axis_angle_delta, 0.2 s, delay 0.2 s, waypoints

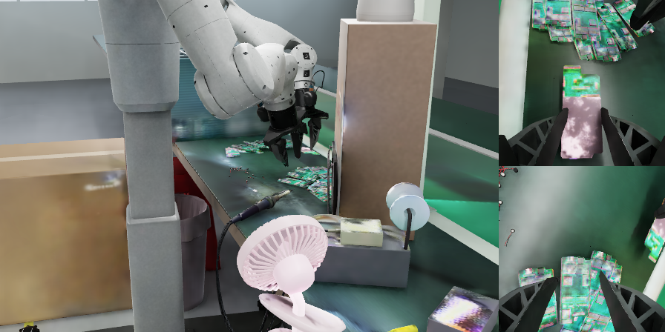R 335 72 48, 27 22 -94, 79 51 35, 47. L 413 193 38, -5 -51 -86, -100 -4 9, 38. Camera -35 -1157 450, 20 93 -31, 98 -21 0

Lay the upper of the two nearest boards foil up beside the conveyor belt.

right position: 0.2 0.2 -0.7; rotation: -0.64 0.71 -0.29 4.3; gripper: 4.7
left position: 0.5 0.6 -0.5; rotation: 0.41 -0.87 -0.27 3.2; gripper: 2.7
